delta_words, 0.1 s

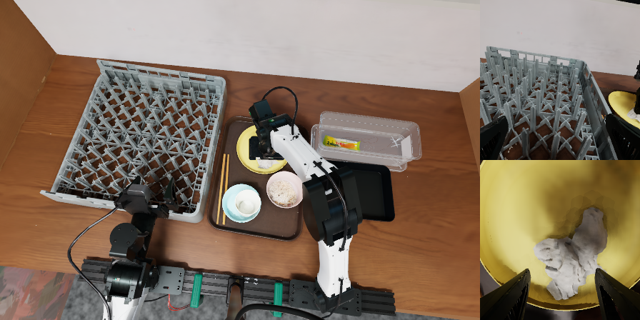R 93 848 357, -3 99 14, 100 3 0, 61. L -215 722 224, 12 11 99, 99 -13 -10, 91. Camera 899, 2 93 37, 100 -2 0

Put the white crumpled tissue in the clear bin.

R right 6 down 24 near 5 tipnear 2 tipright 2 open 1
